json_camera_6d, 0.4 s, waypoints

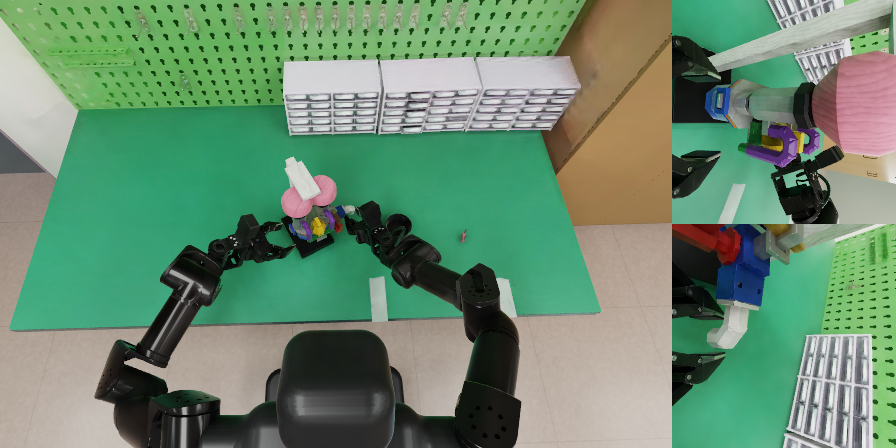R 53 -30 1318, -44 -49 75, 87 -44 23, 35. L -141 37 1176, 76 -22 61, 53 76 -39, 71. Camera 1248, 0 -45 -89
{"right": {"position": [0.053, -0.030, 1.318], "rotation": [-0.215, -0.751, -0.624, 0.870, -0.437, 0.227], "gripper": 0.035}, "left": {"position": [-0.141, 0.037, 1.176], "rotation": [0.373, -0.616, -0.693, 0.527, 0.756, -0.389], "gripper": 0.071}}

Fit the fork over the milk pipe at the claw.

{"right": {"position": [0.058, -0.024, 1.308], "rotation": [-0.212, -0.752, -0.624, 0.872, -0.434, 0.226], "gripper": 0.035}, "left": {"position": [-0.151, 0.056, 1.128], "rotation": [0.333, -0.717, -0.613, 0.580, 0.668, -0.466], "gripper": 0.072}}
